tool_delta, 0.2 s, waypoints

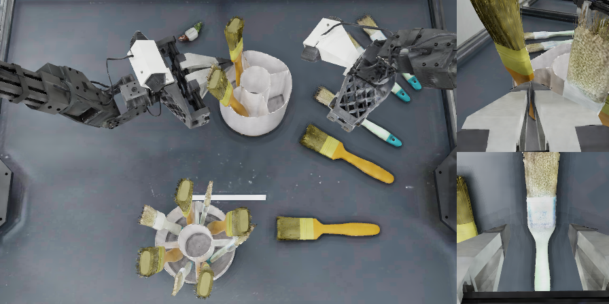R 218 783 318, -5 100 4, 58 0 81, 47. L -10 712 352, 90 12 42, 42 -1 -91, 0. Camera 822, 0 96 28, 100 0 0

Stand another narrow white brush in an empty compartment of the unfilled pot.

R506503519500500500499 L473502492499491501500
